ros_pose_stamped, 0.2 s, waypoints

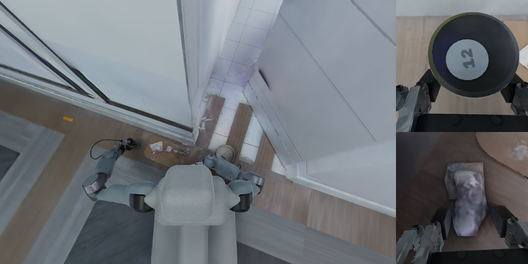R 199 15 18, -10 46 -88, 98 21 0, 52. L 425 563 101, 58 -22 -79, -34 -94 1, 63. Camera 37 -33 1549, 32 0 -95, 0 -100 -1
right_pose: {position: {x: 0.1993, y: 0.0154, z: 0.0179}, orientation: {x: -0.609, y: -0.755, z: -0.153, w: 0.190}}
right_gripper: {position: 0.0518}
left_pose: {position: {x: 0.4246, y: 0.5632, z: 0.1009}, orientation: {x: 0.931, y: -0.164, z: 0.321, w: 0.059}}
left_gripper: {position: 0.0633}

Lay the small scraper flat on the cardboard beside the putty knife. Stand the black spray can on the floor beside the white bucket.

right_gripper: {position: 0.0110}
left_gripper: {position: 0.0225}
